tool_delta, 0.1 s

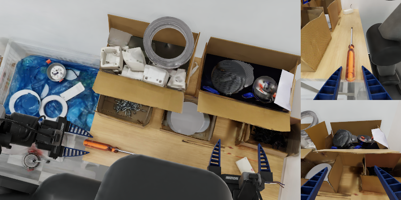R 235 1000 72, 9 26 96, 99 5 -11, 102. L -191 1120 90, 90 39 -19, -20 0 -98, 43. Camera 1146, 0 98 20, 100 0 0

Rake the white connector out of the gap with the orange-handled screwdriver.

L500498505497501502499
